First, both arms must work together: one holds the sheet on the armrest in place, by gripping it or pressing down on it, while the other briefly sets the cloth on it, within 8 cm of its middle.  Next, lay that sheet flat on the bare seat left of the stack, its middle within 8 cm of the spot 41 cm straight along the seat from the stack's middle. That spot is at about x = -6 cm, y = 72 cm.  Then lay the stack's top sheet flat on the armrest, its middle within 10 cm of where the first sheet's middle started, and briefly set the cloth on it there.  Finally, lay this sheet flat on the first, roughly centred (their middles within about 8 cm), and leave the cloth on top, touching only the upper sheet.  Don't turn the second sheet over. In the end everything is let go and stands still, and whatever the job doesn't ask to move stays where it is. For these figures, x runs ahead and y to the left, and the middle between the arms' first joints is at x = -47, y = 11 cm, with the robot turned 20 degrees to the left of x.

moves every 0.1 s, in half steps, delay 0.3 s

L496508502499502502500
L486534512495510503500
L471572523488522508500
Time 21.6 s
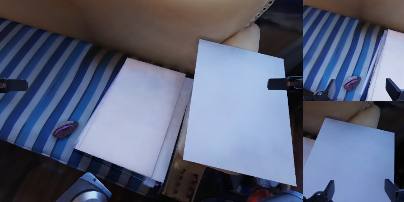C565 R592617316500587549600500500087 L408616311499587549600500502087

L458620536482536513500
L449668544475552518500
L447712547468566523500
L453750542463578524500
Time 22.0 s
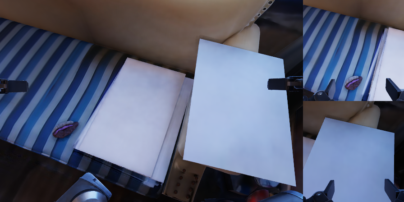C565 R592617316500587549600500500087 L407619313500588547600501498087

L466704529471562520500
L479722519469568519500
L492734504468574518500
L503754490463584517500
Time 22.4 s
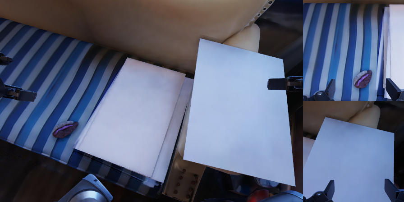C565 R592617316500587549600500500087 L400642318502593536596508473087

L508704486472568513500
L517702473470570512500
L524692463473568509500
L528684456473566509500
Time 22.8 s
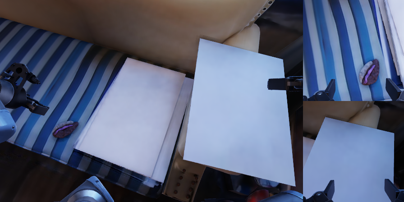C565 R592617316500587549600500500087 L398670320503597522583510445087

L529662454475560506500
L525624459481546505500
L518582471488532503500
L512548482492518501500
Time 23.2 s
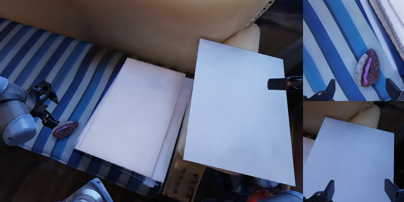C565 R592617316500587549600500500087 L400693316504599509563505423087

L506526489494510501500
L504512495
L503506497
L501504498
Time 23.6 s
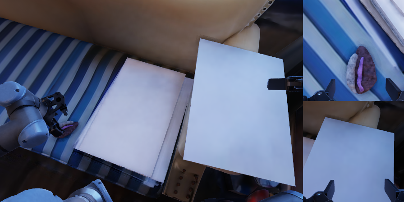C565 R592617316500587549600500500087 L403705312503600503551501414087

hold
hold
R499508507502494501460 L503512500
R500518516503486503460 L503522500
R498526524505480504460 L504532498
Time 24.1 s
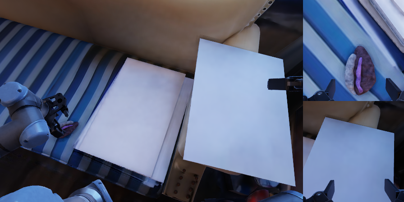C565 R592617316500587549600500500087 L403706312503600501549500413087

R499532527507478503490 L504536498
R499534530509476505460 L504540498
R498536532509474505460 L504540498
R499536533509474505460 L504542498
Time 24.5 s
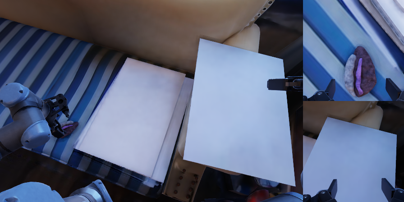C565 R592618317497587550600501505072 L403708312503600501549500413087

R498536532509474505460 L503542500500498500500
R498536532509474505460 L503540500
R498536532508474506468 L503540500
R498536532508474506481 L503534500500500500460
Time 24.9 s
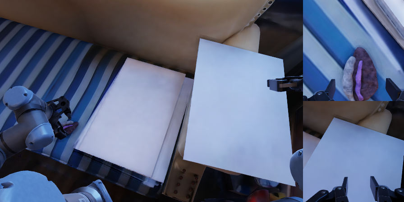C565 R591622321490585552599502515038 L404713311503600501549500413087

R501536531506474505490 L503530500500500500460
R501536531509474505494 L502522501500500500460
R499536533509474505500 L502514501
R499538533509472505500 L502508501500500500460
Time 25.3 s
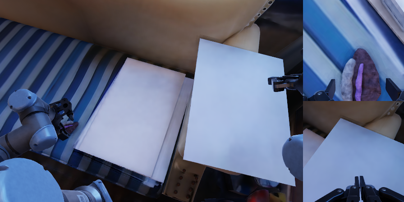C565 R591627325482583553596504526004 L404717311503600501550500413087

R498536532509474505500 L500504500500500500460
R498536532509474505500 L501504498500500500460
R499536530509474505500 L501502498500500500460
R499536530509474505500 L501502498500500500460
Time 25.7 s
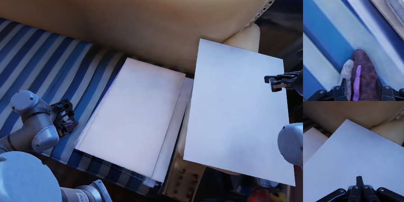C565 R591631328475580554593504537000 L404719312503600501550500413050

R499536530507474503500
R499536530506474505500 L500490500
R498536532508472506500 L500478500
R499538533508472506500 L500466500
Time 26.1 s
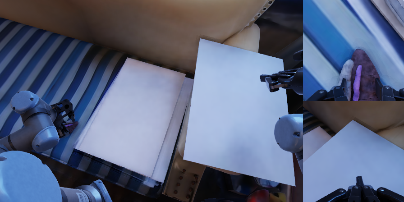C565 R591635332468578554588505547000 L404719311503600502550500413050

R499536533509474505500 L499458502
R501536531509474505500 L499454502
R501534531509474505500 L499452502
R499534533509474505500 L499450502
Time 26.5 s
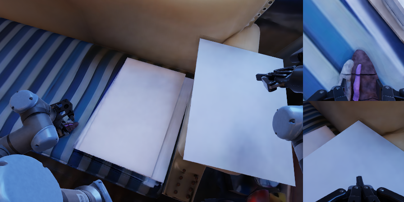C565 R590640336460576552582505557000 L404718311503600501550500413050

R498532532509474505500 L499450502
R498534532509474505500 L499450502500500500460
R498534532509474505500 L499450502500500500460
R499534533509474505500 L499450502500500500460
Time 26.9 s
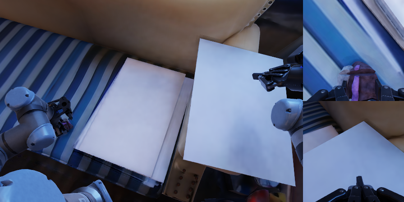C565 R590645339453573549575505565000 L404712311503600501550500413047

R501534531509474505500 L499452502
R501534531509474505500 L499452502
R501534531508474506500 L499450502
R501534531508474506500 L499450502
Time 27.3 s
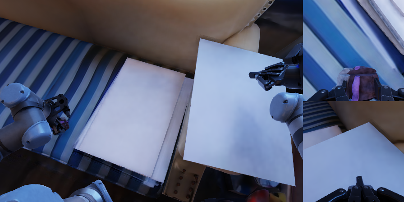C565 R590649343446570546568504573000 L404707311503600501550499413047

R499534530508474506500 L499452502
R498526524506480505500 L499462502
R498524522506482502500 L499464502
R499524520506484502500 L499466502
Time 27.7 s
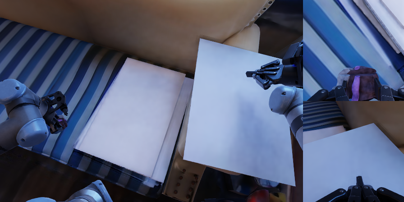C565 R590653347440568542559502581000 L404701311503600501550499413047

R499522517506486502500 L499468502
R502522514503488503500 L499468502
R501522511503492503500 L499470502
R501522508502494501500 L500472500
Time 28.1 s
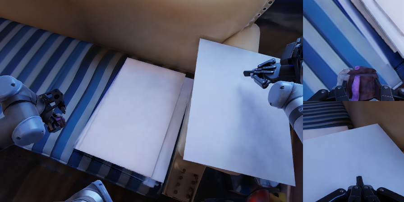C565 R590656350435566539552501585000 L404697311503600501550499413047

R501520506 L500474500
R501520506 L500476500
R500518503 L499478502
R500518503 L499478502
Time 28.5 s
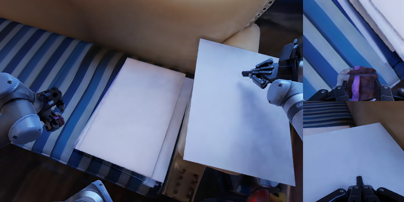C565 R590659351433565537549501587000 L404694311503600501550499413047

R500518500 L499480502
R500516500 L499482502
R500514500 L499484502
R500512500 L499486502
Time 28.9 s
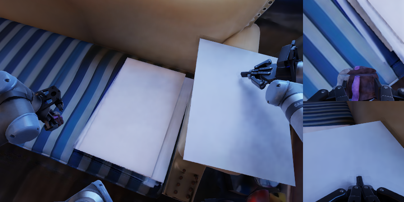C565 R590661351433565537548500588000 L404691311503600501550499413047

R500508500 L499486502
R500506500 L499488502
R500504500 L499488502
L500488500
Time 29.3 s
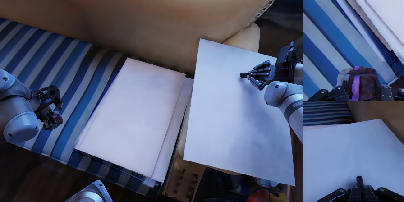C565 R590663351433565537548500588000 L404689311503600501550499413047

L500488500
L500488500
L499488502
L499488502
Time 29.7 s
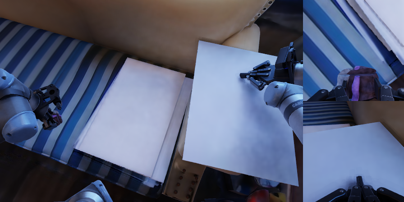C565 R590663351433565537548500588000 L404688311503600501550499413047

L499488502
L499488502
L499488502
L499490502
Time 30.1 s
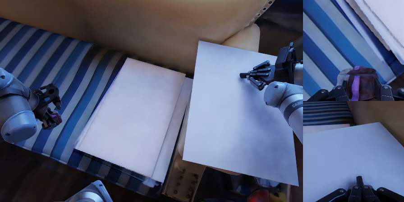C565 R590663351433564537548500588000 L404687311503600501550499413047

L499492502
L499494502
hold
hold
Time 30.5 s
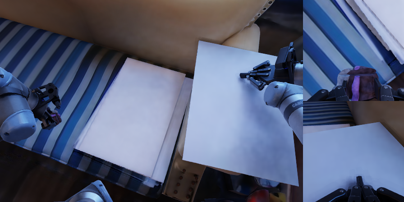C565 R590663351433564537548500588000 L404686311503600501550499413046

hold
L510496510501502498490
L534484537505510494490
L578466578508522486490
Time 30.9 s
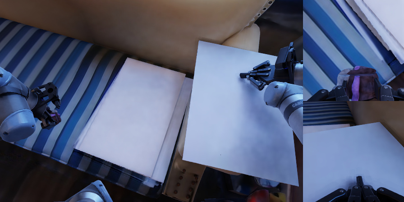C565 R590663351433564537548500588000 L404686311503600501550500413046

L636444622510536478490
L703420660512550469490
L678432633510542472490
L736416643509552466490
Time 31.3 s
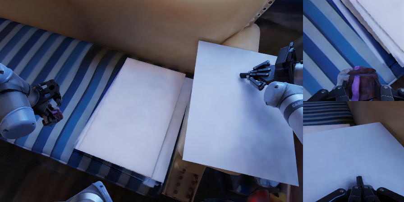C565 R590663351433564537548500588000 L408683316505600503546500411046

L684438603506538474490
L753420610506550467490
L700440580504538475490
L778420582505550465490
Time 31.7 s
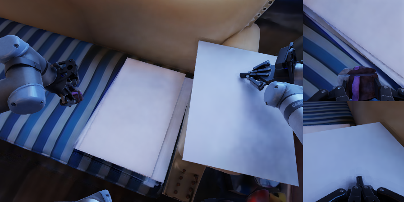C565 R590663351433564537548500588000 L430674333518598505529500404046

L721438557501538473490
L801418546500550464490
L736438528498540473490
L811420508498550465490
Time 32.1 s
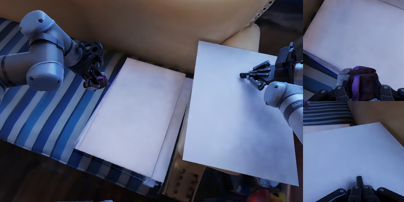C565 R590663351433564537548500588000 L457665345531595503511500401046

L742440499496538473490
L807424472493548467490
L736444471494536475490
L785432441493544471490
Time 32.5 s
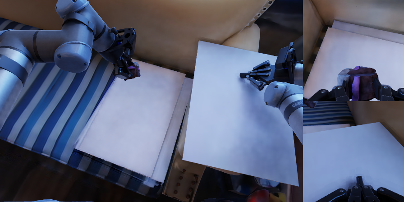C565 R590663351433564537548500588000 L489656349543590497492500400046

L716450448493534477490
L752440422490540474490
L688456435492530481490
L706452416491532480490
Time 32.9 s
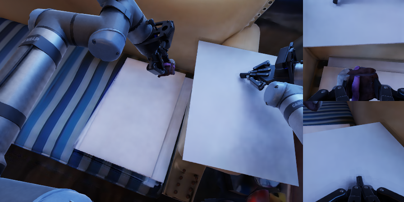C565 R590663351433564537548500588000 L521648346552585487475500403046

L696454409491532480490
L669462417491526483490
L621474438494520488490
L575486460496512492490
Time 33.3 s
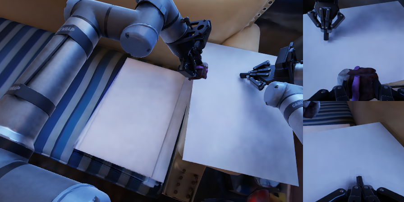C565 R590663351433564537548500588000 L547641338557579476461500408046

L540496478498506496490
L520500488
L509504495
L505504497
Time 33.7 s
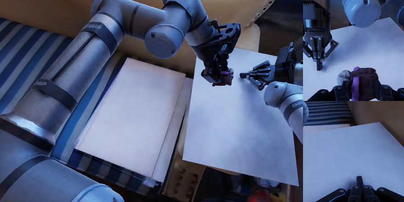C565 R590663352433564537548500588000 L563637330559575469453500412046

L504504498
L503504500
L503506500
L502506501
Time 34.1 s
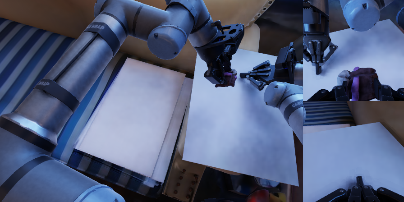C565 R590663352433564537548500588000 L565637329559574469452501412046

L500504500
L500504500
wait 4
L503514500
L504526501
L506536499
L507542501
L508546499
L508548499
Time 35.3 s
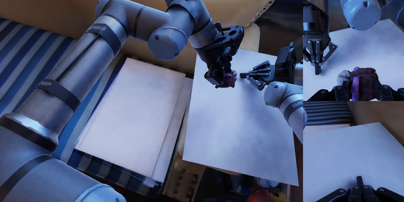C565 R590663352433564537548500588000 L565638329559574468452500412046

L508548499
L508544499
L512540497
L518536494
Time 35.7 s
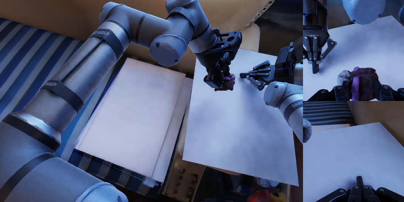C565 R590663352433564537548500588000 L566644329559574468452500412046

L524530489
L531524484
L536520480
L539518480
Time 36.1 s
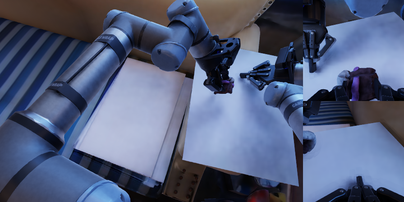C565 R590663352433564537548500588000 L568649328559574468452500412046

L540516478
L540516478
L542516477
L537516479
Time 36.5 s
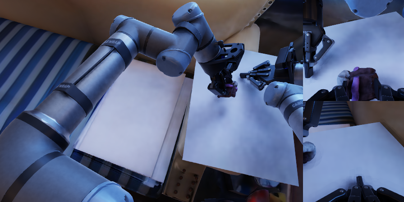C565 R590663352433564537548500588000 L572652326559574468452500412046

L537516479
L537518479
L536520480
L533522481
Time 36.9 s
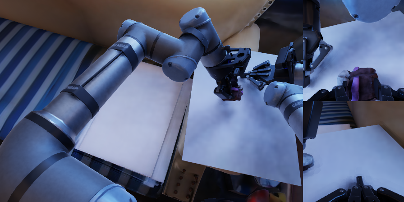C565 R590663352433564537548500588000 L577653324559574469452501412046

L528524484
L523528488
L516522493500500500540
L508514496500500500540
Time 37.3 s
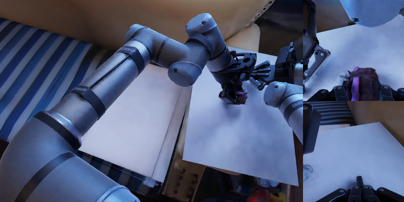C565 R590663352433564537548500588000 L581656321559574468452500412046

L504508498500500500540
L503504500500500500540
L500502500500500500537
L500500500500500500520
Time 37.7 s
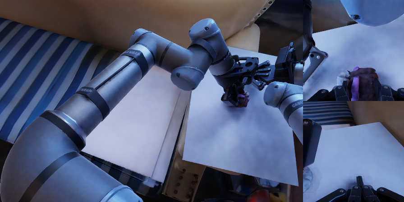C565 R590663352433564537548500588000 L583658320559574468452500412049

L492494504500500500505
L483486509
L473480514
L471474517
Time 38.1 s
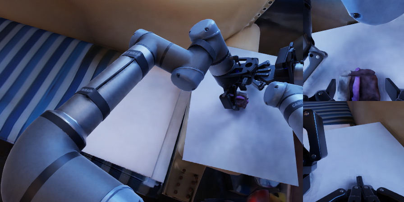C565 R590663352433564537548500588000 L583659320559574468452500412087

R504492498 L469470519
R507482495 L469468519
R507474488492508501500 L469468519
R505468481488516503500 L467466519
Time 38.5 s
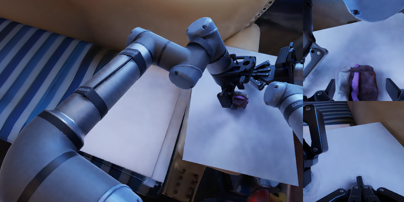C565 R590663352433564537548500588000 L581658321559574468452499412087

R502466476479526504500 L467466519
R499468469473534504500 L467466519
R496474463469540506500 L467466519
R493474461467542507500 L467466519
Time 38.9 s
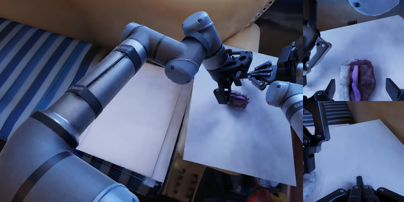C565 R590661350434565537551503586000 L577655323559574468452500412087

R494474459465544505500 L467466519
R493474458465544505500 L467466519
R493476458465546505500 L467468519
R493476458465546505500 L467468519
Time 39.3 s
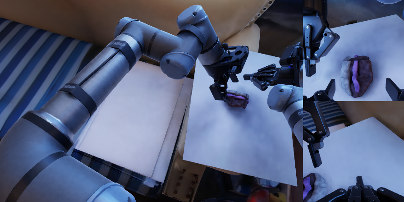C565 R590658346438569538563514576000 L574652325559574468452500412087

R493476458465546505540 L465468521
R494476459465544505540 L465466521
R494476459465544505540 L465466521
R493476458465544505540 L467466519
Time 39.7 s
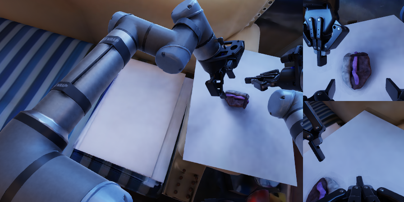C565 R589656341444573539576526560000 L570649327559574468452500412087

R494474457465544505540 L467466519
R494474457465544505540 L467468519
R494474457465544505540 L467468519
R494472459467544507540 L464468520
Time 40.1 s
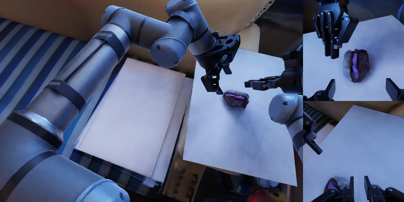C565 R589653336449578537584536540029 L566646329559574468452500412087

R494472459467544507540 L464468520
R493472461468544505532 L464468520
R493470461468544505519 L464468520
R493468461468542505509 L465468518
